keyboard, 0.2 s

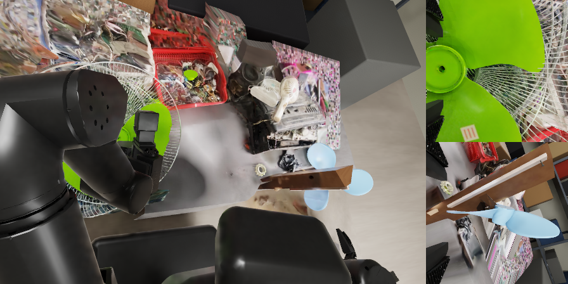R 724 748 18, -13 22 97, 94 32 6, 82. L -18 756 266, -31 75 58, 95 25 18, 82. Camera 923, 33 88 33, 94 -35 0

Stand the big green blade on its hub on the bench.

L> x1
